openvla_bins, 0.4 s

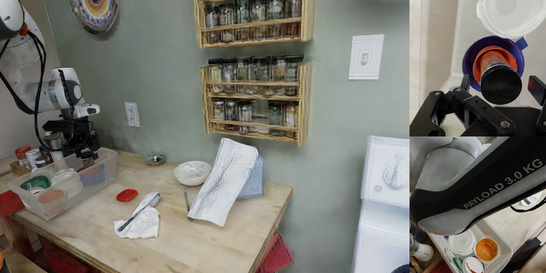R -461 84 1043, 9 93 35, -92 -6 39, 82. Camera 514, -9 -93 -35

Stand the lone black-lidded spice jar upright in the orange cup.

123 76 110 127 127 127 255
